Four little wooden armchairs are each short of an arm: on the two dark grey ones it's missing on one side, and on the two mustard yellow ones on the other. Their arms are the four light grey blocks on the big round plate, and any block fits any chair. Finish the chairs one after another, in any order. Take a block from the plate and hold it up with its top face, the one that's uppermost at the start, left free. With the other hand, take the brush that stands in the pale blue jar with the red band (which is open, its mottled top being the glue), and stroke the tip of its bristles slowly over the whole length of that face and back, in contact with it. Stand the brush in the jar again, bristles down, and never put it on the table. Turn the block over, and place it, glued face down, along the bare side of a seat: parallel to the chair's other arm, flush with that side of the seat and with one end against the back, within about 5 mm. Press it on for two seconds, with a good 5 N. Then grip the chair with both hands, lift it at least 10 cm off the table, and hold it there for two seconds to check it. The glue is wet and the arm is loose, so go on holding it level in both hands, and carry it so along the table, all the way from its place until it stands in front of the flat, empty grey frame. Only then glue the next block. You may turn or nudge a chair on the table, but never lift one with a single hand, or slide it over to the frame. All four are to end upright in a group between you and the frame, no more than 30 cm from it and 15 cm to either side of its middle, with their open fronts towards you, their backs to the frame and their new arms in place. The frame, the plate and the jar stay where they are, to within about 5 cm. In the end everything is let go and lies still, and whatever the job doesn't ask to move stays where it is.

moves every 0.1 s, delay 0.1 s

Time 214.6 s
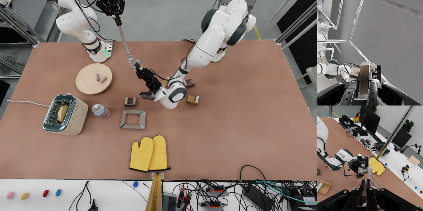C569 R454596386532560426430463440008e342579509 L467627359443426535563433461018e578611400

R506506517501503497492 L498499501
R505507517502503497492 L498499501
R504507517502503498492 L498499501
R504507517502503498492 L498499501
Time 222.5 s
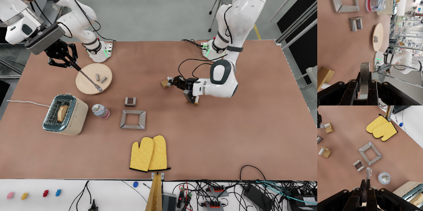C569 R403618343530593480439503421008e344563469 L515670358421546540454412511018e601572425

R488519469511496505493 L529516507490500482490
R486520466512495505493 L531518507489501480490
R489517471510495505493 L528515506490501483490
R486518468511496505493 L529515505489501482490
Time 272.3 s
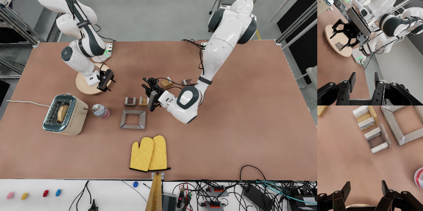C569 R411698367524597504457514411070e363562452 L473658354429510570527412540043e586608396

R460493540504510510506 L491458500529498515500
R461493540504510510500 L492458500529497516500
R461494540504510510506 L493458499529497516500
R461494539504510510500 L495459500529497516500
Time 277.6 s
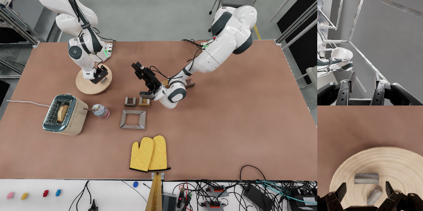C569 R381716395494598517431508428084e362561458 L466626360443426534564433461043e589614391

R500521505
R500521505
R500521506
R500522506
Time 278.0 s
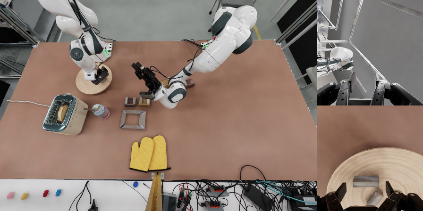C569 R381719395494598517431508428084e363561454 L466626360443426534564433461043e589614391

R500519506
R500517506
R500514505
R500512505502500501490
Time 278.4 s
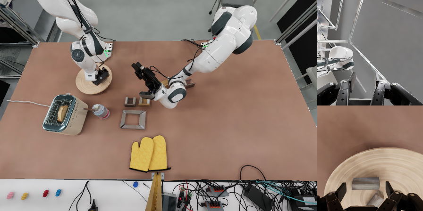C569 R381721396494598517431508428084e364562451 L466626360443426534564433461043e589614391

R500511504502500501490
R500511504502500501491
R500510504
R501508503
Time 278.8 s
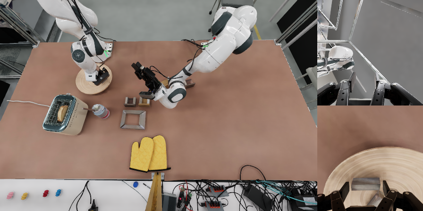C569 R381723396494598518431509428074e364562449 L466626360443426535564433461043e589614391

R501505501
R502501499
R502498497
R501497497
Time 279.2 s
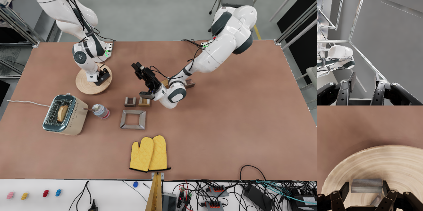C569 R381725397493598519431509428074e365563446 L466626360443426535564433461043e589614391

R501497498
R500498500500500500460
R499498501500500500460
R499498501500500500460
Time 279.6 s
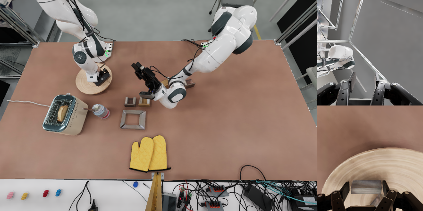C569 R381725396493598519431509428068e365563446 L466626360443426535564433461043e589614391

R499498501500500500460
R499498501500500500460
R499498501500500500460
R499498501
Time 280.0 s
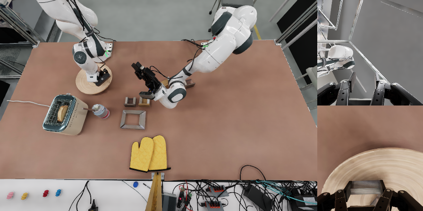C569 R381725397493598519431509428062e365563446 L466626360443426535564433461043e589614391

hold
hold
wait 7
R499488501
R499476501
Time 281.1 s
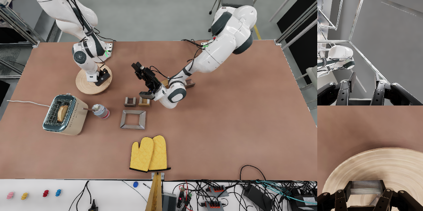C569 R381724397493598519431509428062e365562448 L466626360443426534564433461043e589614391

R502462499
R506452497498499498490
R508449495497499498490
R515450494496499497490
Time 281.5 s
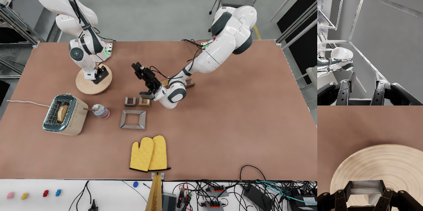C569 R381715397492598520431509428062e362561458 L466626360443425534564433461043e589614391

R521452493496498496490
R526455491496498495490
R523468493497499495490
R528470492497499494490
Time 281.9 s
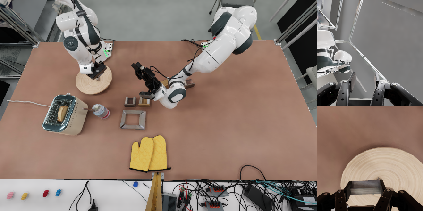C569 R384700394493599515433507426062e356562473 L466626360443425534564433461043e589614391

R532470492497499493490
R538466490497499492490
R534473493498500493490
R536471492498500493490
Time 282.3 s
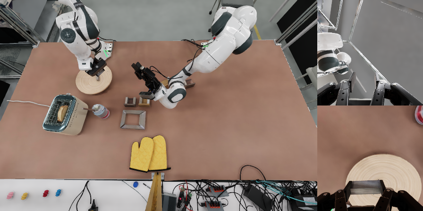C569 R389691392496599510434505425062e353563480 L466626360443425534564433461043e589614391

R537469492498499492490
R541465491498499491490
R535472493499499492490
R536470493498499492490
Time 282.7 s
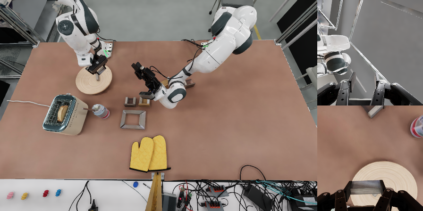C569 R396683389500600506436505424062e351565483 L466626360443425534564433461043e589614391

R537469492498499492490
R541465491497499492490
R536472494499499493490
R537470493499499492490
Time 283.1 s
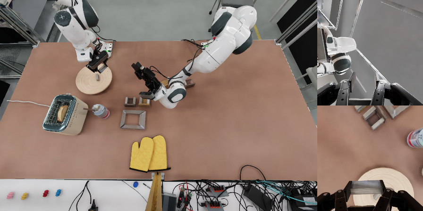C569 R403674386503600502437503422062e349565485 L466626360443425534564433461043e589614391

R538469493499498492490
R542465491498498491490
R536472493499499492490
R537471493499499492490
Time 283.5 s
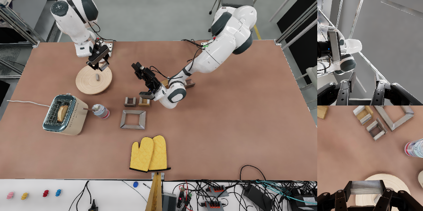C569 R410665383507600498439503421062e348566486 L466626360443425534564433461043e589614391

R538469493499498492490
R542465491498498492490
R537472494499498493490
R538471493500498492490
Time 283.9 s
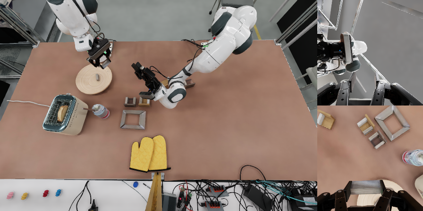C569 R416655380511599493440501420062e348566486 L466626360443425534564433461043e589614391

R540471493500498492490
R543467490499498491490
R538474492500498493490
R539474492500498493490
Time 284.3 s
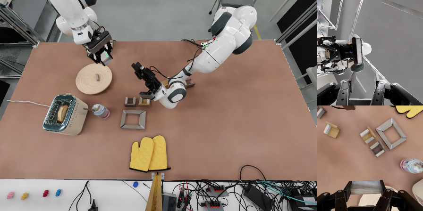C569 R423646378516598489441500419062e348566486 L466626360443425534564433461043e589614391

R541473490500497492490
R545469488500497492490
R540477490501497493490
R542477488502497493490
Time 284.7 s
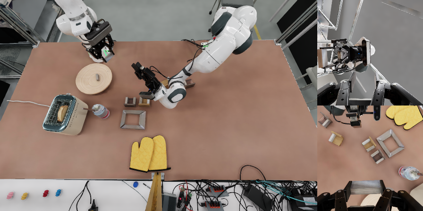C569 R429636376520597484443498418062e347566485 L466626360443425534564433461043e589614391

R545477486502497493490
R549473484501497492490
R544480485502497493490
R546480485502497493490
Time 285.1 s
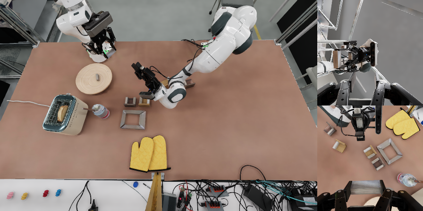C569 R435626374524595480444497417062e348565484 L466626360443425534564433461043e589614391

R548479483502497493490
R552475482501497493490
R547482484502497494490
R550493481502497494490
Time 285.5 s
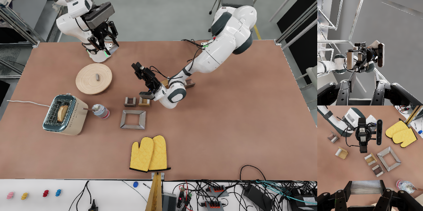C569 R442618371528593477445496416062e350564481 L466626360443425534564433461043e589614391

R551504479503497494490
R552509477503497494490
R551511477503497494490
R544511481503498495490
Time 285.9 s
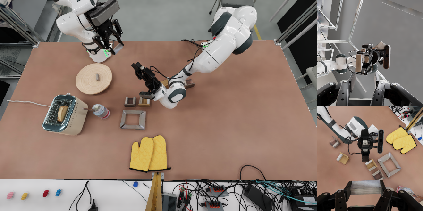C569 R449615368530592476447495416062e353563477 L466626360443425534564433461043e589614391

R539513484504498495490
R535514486504499495490
R532515487504499495490
R531515488504499496490
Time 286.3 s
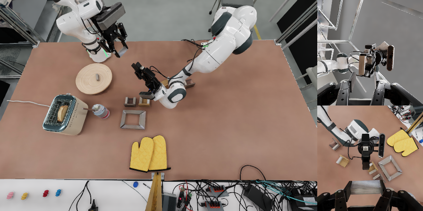C569 R454617365531592476447495415062e355562473 L466626360443425534564433461043e589614391

R531515488504499496490
R531515488504499496490
R531516487503499496490
R529515488503499496490
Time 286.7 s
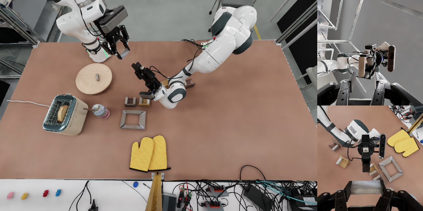C569 R456619364531592476447495415062e357562472 L466626360443425534564433461043e589614391

R527513489503499496490
R525511490503499496490
R524509491503499496490
R523509491503499496490
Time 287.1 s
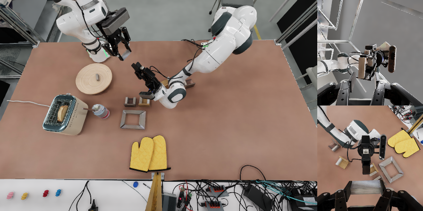C569 R457620364531592476447496415062e358562470 L466626360443425534564433461043e589614391

R521510492504499497490
R515511493504498498490
R509509495503498499490
R504506497
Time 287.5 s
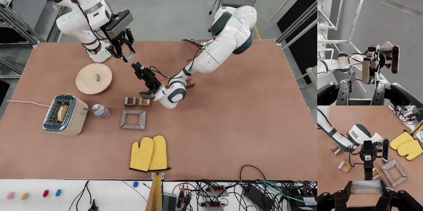C569 R462622362534591478447500415062e360561467 L466626360443425534564433461043e589614391

hold
R497498502
R495497503
R495497503
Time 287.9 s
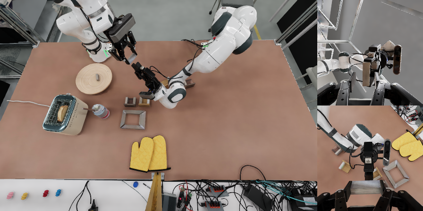C569 R464623361535591479448501415062e362561465 L466626360443425534564433461043e589614391

R495498503
R495499503
R496499504
R496499504
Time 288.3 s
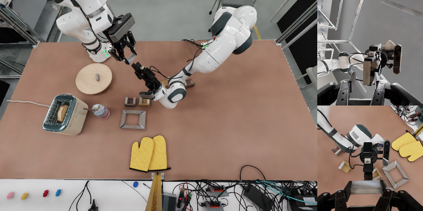C569 R464623360535591479448500414062e361561465 L466626360443425534564433461043e589614391

R497500505
R497502504
R497503503
R498503502
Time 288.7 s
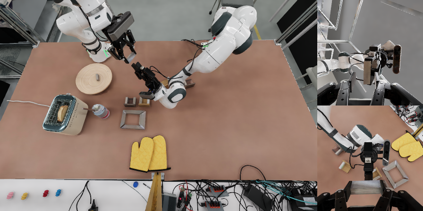C569 R463622361535591479448500414062e361561465 L466626360443425534564433461043e589614391

R499502501
hold
hold
hold
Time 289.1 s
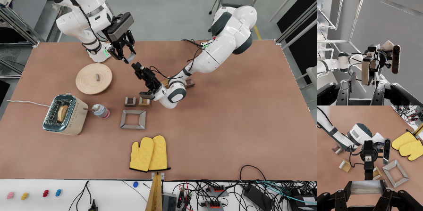C569 R463623362535592480448500414062e361561466 L466626360443425534564433461043e589614391

hold
R504504497
R507508494500502500490
R510512492
R512513490501502500490
R514513489
R514511489
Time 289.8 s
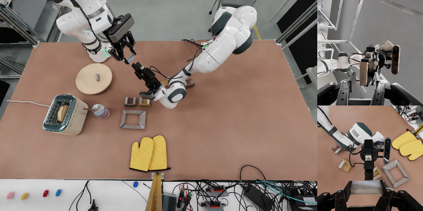C569 R463624362534592480448500414062e361561466 L466626360443425534564433461043e589614391

R515511488501503499490
R515510488501503499490
R516510487501503499490
R516511487501503499490
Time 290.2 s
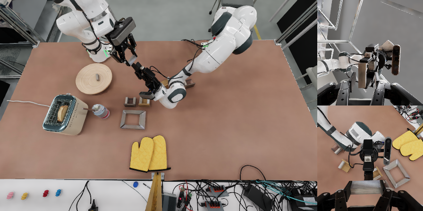C569 R464627361534592480448501414062e362561464 L466626360443425534564433461043e589614391

R515509489501503499490
R514506490501503499490
R513504491
R512503491
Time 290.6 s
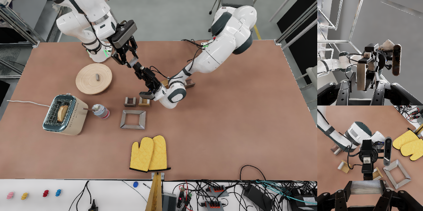C569 R465628360535592480448502415062e363561463 L466626360443425534564433461043e589614391

R512502492
R512503492
R511502492
R509502493
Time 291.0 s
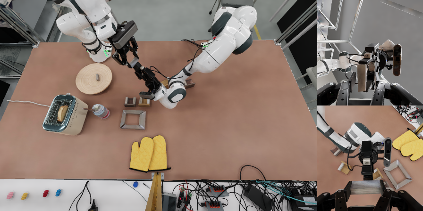C569 R466629359535592480446502416062e363561462 L466626360443425534564433461043e589614391

R505500495
R502499497
R499498499
R497498500
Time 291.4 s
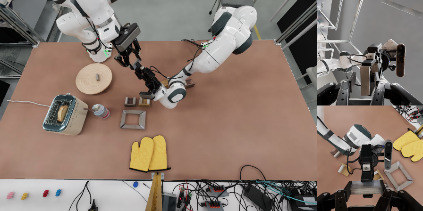C569 R469629357535591480446503416062e365561460 L466626360443425534564433461043e589614391

R496499501
R496500501
R496500501
R496500501
R496500501
R496500501
R496500502
R496500502
R496500502
R496500502
R497499502
R497499501
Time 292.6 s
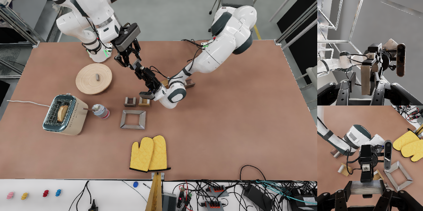C569 R468629357535592481446503416062e365561460 L466626360443425534564433461043e589614391

R497500501
R498501501
R498502500 L500500500500500500460
R499502500 L500500500500500500460
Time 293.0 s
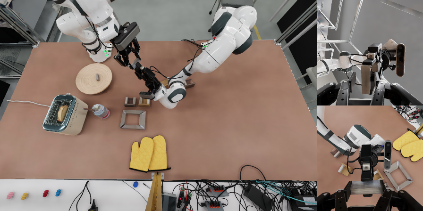C569 R468629358535592480446503416062e365561460 L466626360443425534564433461043e589614391

L500501500500500500460
L500501500500500500472
L501500500500500500482
L501500500500500500482
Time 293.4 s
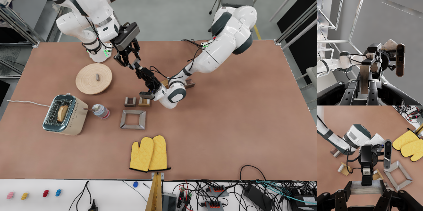C569 R468629358535592480446503416062e365561460 L466626360443425534564433461017e589614391

L501500500500500500482
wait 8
R500500500500500500520
R500500500500500500520
R500500500500500500520
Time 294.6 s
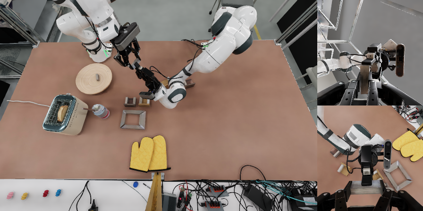C569 R468629358535592480446502416065e365561460 L466626359443425534564433461017e589614391

R500500500500500500514
L498501501
L498501502
L497500502
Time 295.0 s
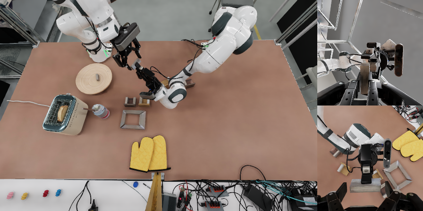C569 R468629358535592480446502416082e365561460 L467626359443425534564434461017e589614391

L497500502
L497500502
L498500501
L498501501
R496488502 L498501501
R492477505 L498501501
R479463505501500501500 L498501500
R466453504503500502500 L498501500
R459466494505500503495
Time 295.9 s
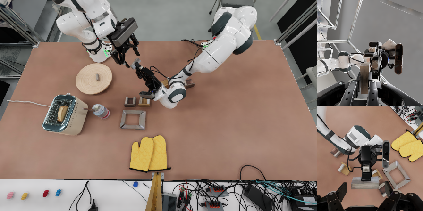C569 R465624359535592480446502416082e363561462 L467626360443425534564434461017e589614391

R456484485505499503495
R458503478506498503495
R473510482505497503500
R477514482506497503500
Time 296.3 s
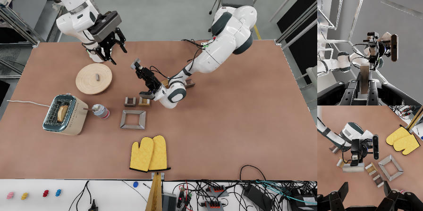C569 R451617355532593482444503417077e359561465 L466626360443425534564434461017e589614391

R478518480507496503500
R474521476507496503500
R481517478506496502500
R481517476507497502492
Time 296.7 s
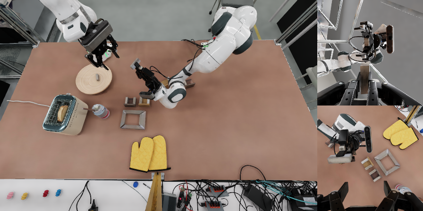C569 R441621351529595486444505417077e359561463 L466626360443425534564433461017e589614391

R480517476507497502492
R476518473508496502493
R483513476506496501500
R482514475507497501500
